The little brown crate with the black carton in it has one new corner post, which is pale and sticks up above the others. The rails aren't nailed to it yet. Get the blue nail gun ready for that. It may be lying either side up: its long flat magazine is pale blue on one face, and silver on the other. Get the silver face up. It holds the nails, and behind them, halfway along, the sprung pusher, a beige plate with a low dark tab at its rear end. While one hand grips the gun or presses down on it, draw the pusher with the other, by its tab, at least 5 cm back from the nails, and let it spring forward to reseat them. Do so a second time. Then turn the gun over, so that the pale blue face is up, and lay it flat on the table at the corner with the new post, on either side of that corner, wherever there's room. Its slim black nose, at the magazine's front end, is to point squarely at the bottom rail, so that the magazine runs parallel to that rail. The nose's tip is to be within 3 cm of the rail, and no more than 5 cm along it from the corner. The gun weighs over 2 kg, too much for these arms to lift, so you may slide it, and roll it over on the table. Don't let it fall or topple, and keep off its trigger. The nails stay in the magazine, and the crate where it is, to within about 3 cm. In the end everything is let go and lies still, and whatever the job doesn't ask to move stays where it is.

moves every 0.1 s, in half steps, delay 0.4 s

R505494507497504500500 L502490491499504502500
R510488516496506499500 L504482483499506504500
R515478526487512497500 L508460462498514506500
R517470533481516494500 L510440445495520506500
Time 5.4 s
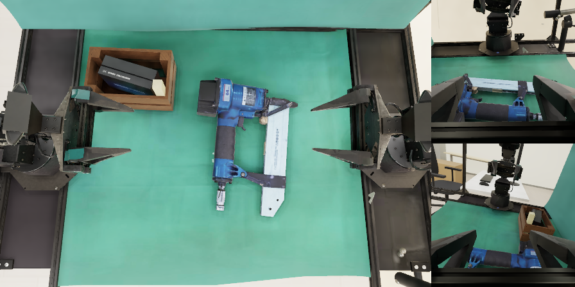C578 R543628285400508498504519402068 L461625284600505499499502400069

R510468525484512497500 L508446454496516505500
R504466520480510496500 L503444453495516509500
R503466518477512493500 L501440446492518512500
R502464520475512492500 L499440439494520513500
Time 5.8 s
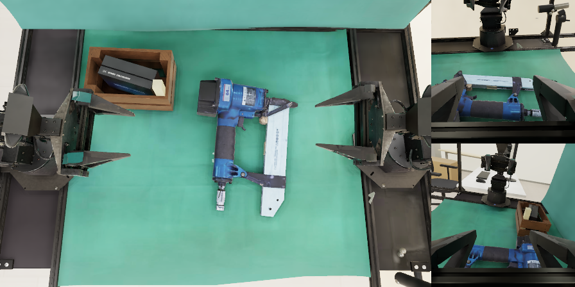C578 R546627289401512503498513401068 L462622279599510492492501400069

R494468516472514489500 L498438438493518518500
R488472514468514486500 L497438439492514525500
R481478510466514481500 L498438459495500525500
R477480509466514481500 L503444479496488523500
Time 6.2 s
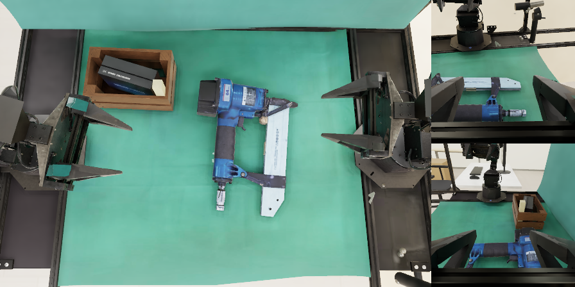C578 R547625293402519508492501400068 L462614270597517481481497402069

R472486505467512480500 L512446505501474514500
R469488502467512480500 L517446523503466508500
R465490501466516479500 L523448528503460503500
R463494503466518479500 L525452529502458501500
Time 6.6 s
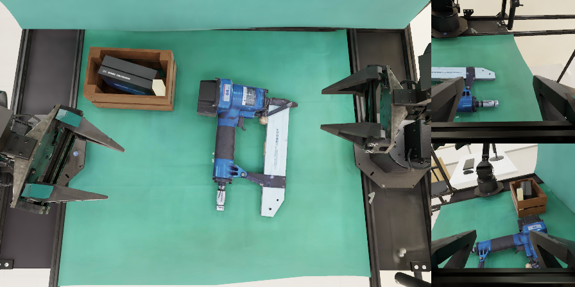C578 R545623295407534511481478404068 L462605261592533479483487402069

R462496499469516478500 L525464516503458500500
R459498496470516480500 L526478506503456500500
R457502495470518480500 L525498490506458502500
R456504494473520479500 L523514480509458502500
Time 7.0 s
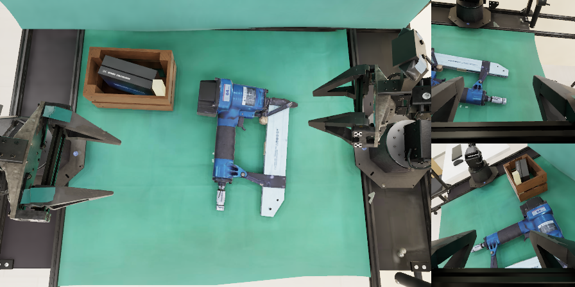C578 R540625296414551511466462414068 L465599265592538501507486401069

R455506488474518481500 L519532472514460502500
R455508488477518481500 L516544466517464501500
R467500490486512488500 L510530477514474499500
R468500488488512490500 L505534478515480497500
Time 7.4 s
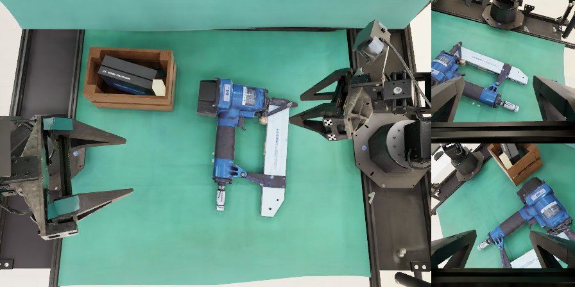C578 R534629296424564511451453427068 L469602264588542523530489405069

R466502487486514488500 L504542477518480497500
R466506487488514487500 L502546473520480498500
R462512486486518485500 L500552476521482500500
R457520482486520483500 L497556479523484498500
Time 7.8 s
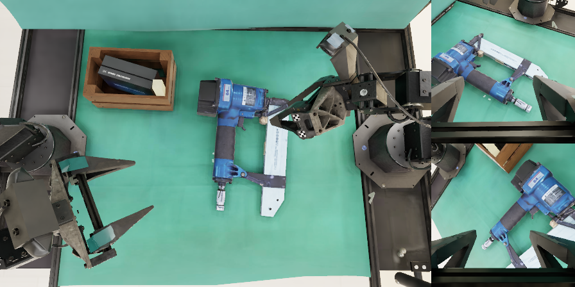C578 R528634295435575510436452440068 L472613257580541543547500412069

R466510484491514489500 L498536487517488499500
R465516483490516487500 L495524493513492498500
R459524481489522482500 L495516496511494496500
R453538475487526478500 L496506499507496495500
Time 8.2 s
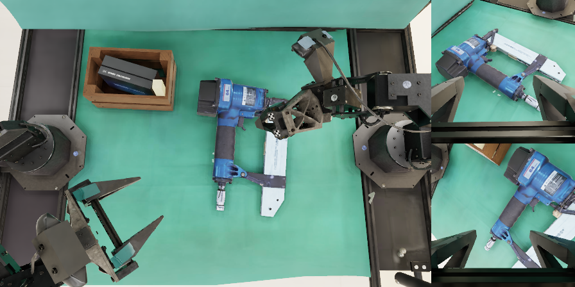C578 R522640293446584510423456454068 L472625252574536556556513418069

R452542473490528478500 L496494502504498495500
R455546469493528478500 L496488505
R459550468493526478500 L496488505
R470526477496516489500 L496488505
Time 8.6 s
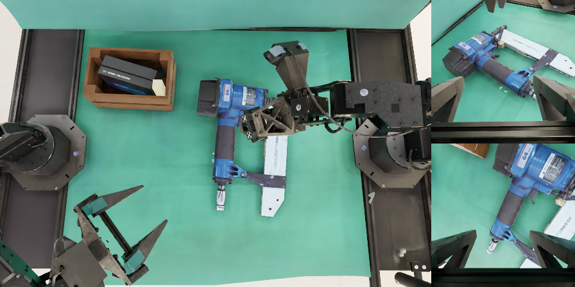C578 R517648291458590510413463469068 L472630251572534560558518420069

R474526478499516489500 L496486505
R474526475499520489500 L497488503
R474530475499520489500 L497490503
R480508480501510496500 L499492502
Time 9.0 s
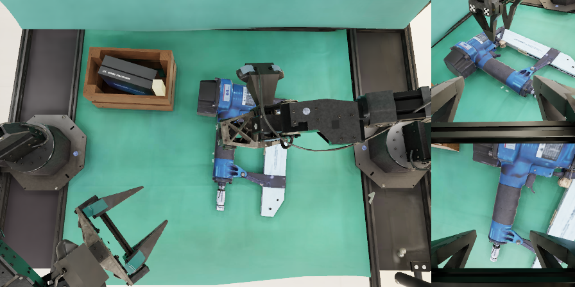C578 R511660287476596511403477488068 L472629251572533561558519421069

R485502484501508498500 L499496502
R485500484501508498500
R485502484501508498500
R485498484501506498500
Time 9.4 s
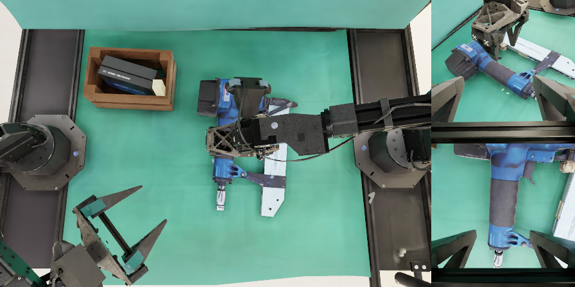C578 R508668285486598512401486498068 L471628251573532561559518421069

R486494485502504501500
R488488487502504501500
R488488487
R488488487502504501500
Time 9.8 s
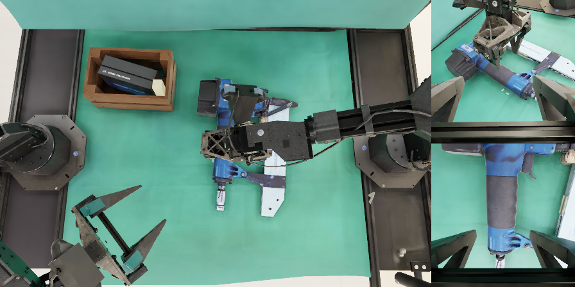C578 R507673283492599512401491505068 L471628251573532561559517421069

R488488487
R489486488500502503500
R491480489
R489476491500500506500
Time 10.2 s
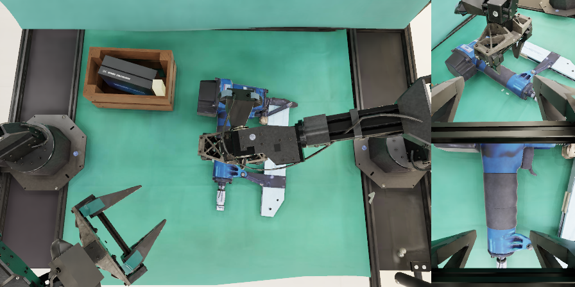C578 R506675282495599513400494508068 L471628251573532561559517421069

R491474492502500507500
R491474492502500507500
R491474492502500507500
R492476491502498507500
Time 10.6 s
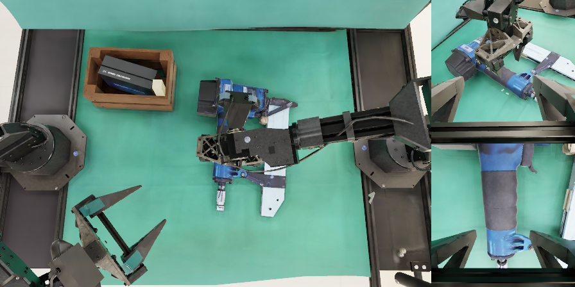C578 R506676282496599513400495508068 L471628251573532561559517421069

R494476492
R494480495
R496482499
R499490502
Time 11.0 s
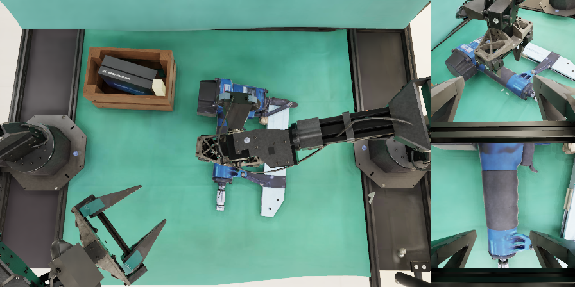C578 R506676281495599514401494508068 L471628251573532561559517421069

R499494502
hold
hold
hold
